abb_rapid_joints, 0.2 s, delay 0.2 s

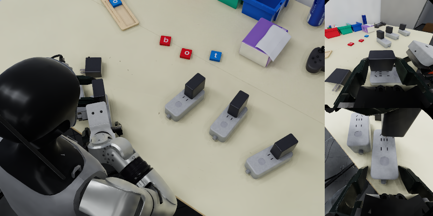R joints -35 -14 62 -21 65 50 -54, 206 86 13, 52 52 -68, 72 -69 2, 71. L joints 11 26 15 -35 -19 29 -48, 250 130 102, 69 -68 -25, -70 -71 -1, 56. Camera -134 -335 966, 43 29 -85, 56 -83 0
T_ROB_R: MoveAbsJ [-34.9,-14.0,61.7,-20.7,64.7,50.3,-53.7], vmax, fine, tool0;
T_ROB_R: g_MoveTo 71.0;
T_ROB_L: MoveAbsJ [11.3,25.9,15.1,-35.4,-19.3,29.2,-47.7], vmax, fine, tool0;
T_ROB_L: g_MoveTo 55.9;

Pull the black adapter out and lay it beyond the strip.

T_ROB_R: MoveAbsJ [-36.6,-11.2,54.9,-25.8,74.6,56.6,-64.2], vmax, fine, tool0;
T_ROB_R: g_MoveTo 71.5;
T_ROB_L: MoveAbsJ [-2.9,36.3,15.3,-35.3,-23.2,50.2,-46.6], vmax, fine, tool0;
T_ROB_L: g_MoveTo 51.7;
